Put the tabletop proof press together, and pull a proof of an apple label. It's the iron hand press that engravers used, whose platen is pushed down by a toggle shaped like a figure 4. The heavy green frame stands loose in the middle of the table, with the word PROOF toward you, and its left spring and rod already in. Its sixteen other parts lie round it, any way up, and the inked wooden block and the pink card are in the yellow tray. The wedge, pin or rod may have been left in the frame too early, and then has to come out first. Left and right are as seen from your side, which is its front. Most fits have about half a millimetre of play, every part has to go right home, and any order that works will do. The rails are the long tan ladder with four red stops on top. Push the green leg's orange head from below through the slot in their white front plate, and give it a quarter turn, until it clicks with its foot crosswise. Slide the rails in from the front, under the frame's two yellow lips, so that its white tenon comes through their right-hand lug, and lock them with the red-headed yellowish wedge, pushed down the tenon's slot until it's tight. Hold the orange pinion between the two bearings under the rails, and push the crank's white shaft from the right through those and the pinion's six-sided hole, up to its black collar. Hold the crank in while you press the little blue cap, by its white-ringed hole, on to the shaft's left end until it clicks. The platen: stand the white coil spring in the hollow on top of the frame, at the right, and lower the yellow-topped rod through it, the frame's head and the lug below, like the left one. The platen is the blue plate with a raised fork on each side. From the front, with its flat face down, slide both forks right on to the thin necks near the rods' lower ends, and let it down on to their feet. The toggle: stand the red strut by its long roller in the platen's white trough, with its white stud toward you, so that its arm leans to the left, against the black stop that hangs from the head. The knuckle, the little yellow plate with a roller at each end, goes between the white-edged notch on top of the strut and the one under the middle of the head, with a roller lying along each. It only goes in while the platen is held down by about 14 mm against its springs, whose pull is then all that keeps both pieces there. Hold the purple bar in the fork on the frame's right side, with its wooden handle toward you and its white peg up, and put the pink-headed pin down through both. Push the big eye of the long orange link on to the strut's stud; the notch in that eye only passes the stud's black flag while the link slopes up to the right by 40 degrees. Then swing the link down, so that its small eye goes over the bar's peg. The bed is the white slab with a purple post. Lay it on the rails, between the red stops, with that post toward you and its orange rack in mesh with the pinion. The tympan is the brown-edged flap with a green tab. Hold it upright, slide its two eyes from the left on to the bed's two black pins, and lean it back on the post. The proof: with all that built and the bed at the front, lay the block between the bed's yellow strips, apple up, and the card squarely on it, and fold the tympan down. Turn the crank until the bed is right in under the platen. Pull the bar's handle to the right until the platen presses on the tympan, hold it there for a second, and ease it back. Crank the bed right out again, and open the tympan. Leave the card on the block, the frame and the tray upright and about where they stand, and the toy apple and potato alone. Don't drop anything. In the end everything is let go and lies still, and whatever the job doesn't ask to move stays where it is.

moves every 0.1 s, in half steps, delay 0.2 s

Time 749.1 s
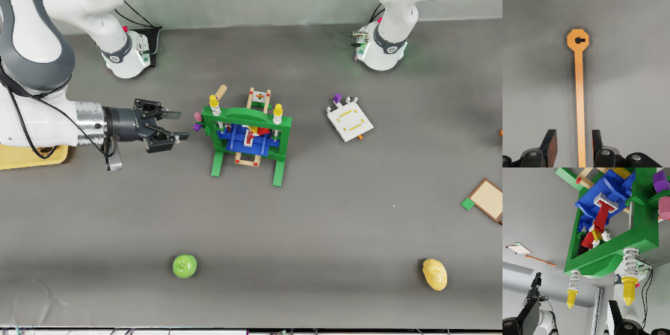C572 R453660336578557526460513591059e365600431 L719738348501600498598498481031e637610412

hold
R502500496
R502500496
R503486490491490509500
R503472484485480519500
R505462488478472527500
R511456491476470529500
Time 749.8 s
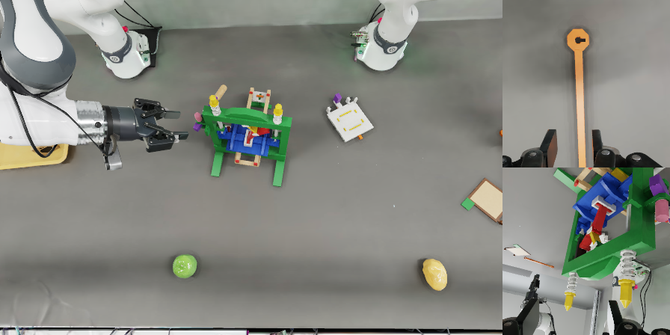C572 R452660337576559526458513590059e365600431 L719738348501600498598498481031e637610412

R512468501474470530500
R511482511474470530500
R508496531472472530500
R505502548470474530500
R502504570468476528500
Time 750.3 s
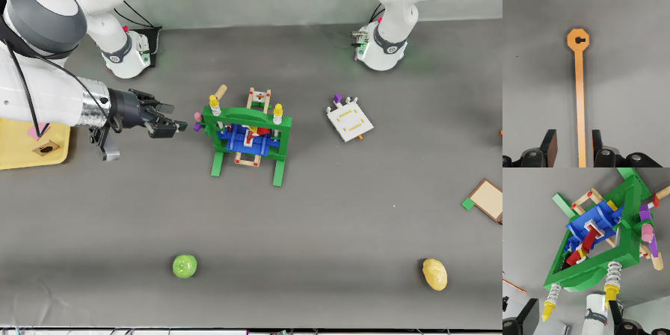C572 R451654339558577525441519578059e366599433 L719738348501600498598498481031e637610412

R499508584464478526500
R495510572471484516500
R491516578471486514500
R487522581471488514500
R487524577471488514500
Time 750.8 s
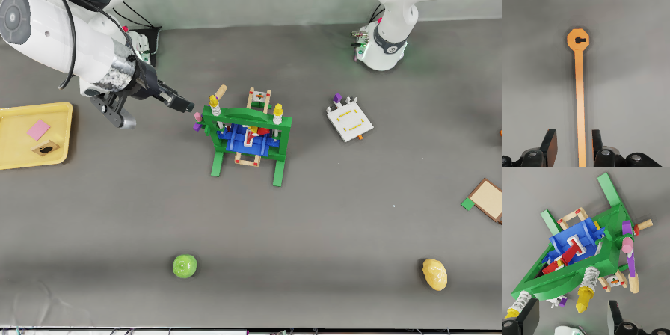C572 R453654350541590516428521566059e366596444 L719738348501600498598498481031e637610412

R493524586471488512500
R494522590469490512500
R492520588471492510500
R492514568477494509500
R490510558482496507500
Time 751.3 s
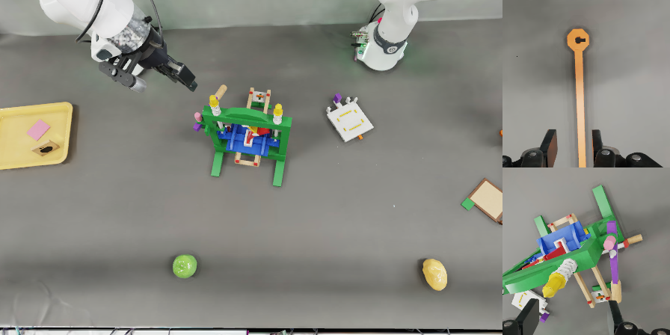C572 R452657365533594502422526557059e361595461 L719738348501600498598498481031e637610412

R493508546484498505500
R498508538486498505500
R500508534488500503500
R502506530490500503500
R500504524490500501500
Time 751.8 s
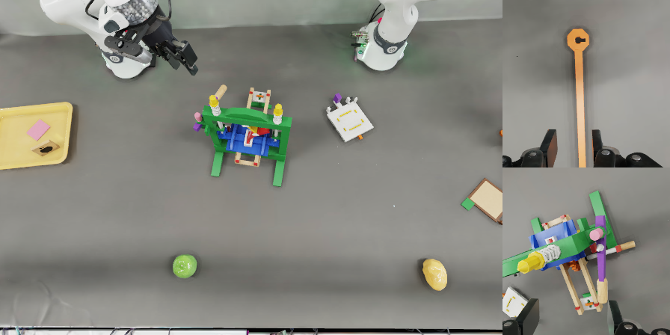C572 R451659375529595491419529551059e356596474 L719738348501600498598498481031e637610412

R501502520492500501500
R501500520492500501500
R503500520494500502500
R503498520494500502500
R503498514
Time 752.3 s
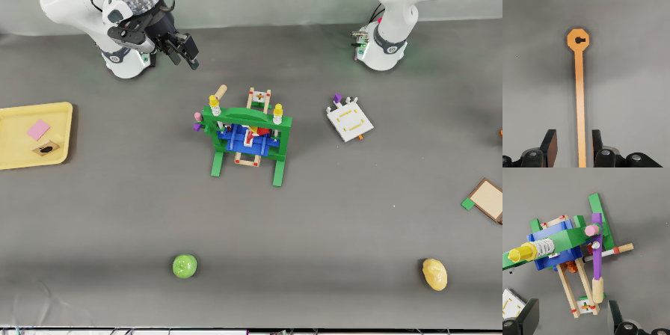C572 R451661380527595487418530549059e354597479 L719738348501600498598498481031e637610412

R503496508
R504496504
R504496502
R506498500
R506496500
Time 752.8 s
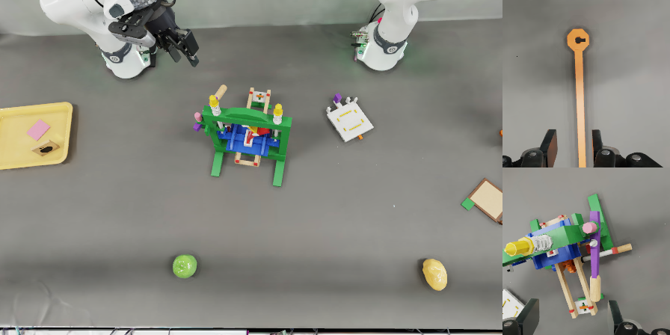C572 R451661382527595485418531548059e353598482 L719738348501600498598498481031e637610412

R506498500
R504498500
hold
hold
hold
hold
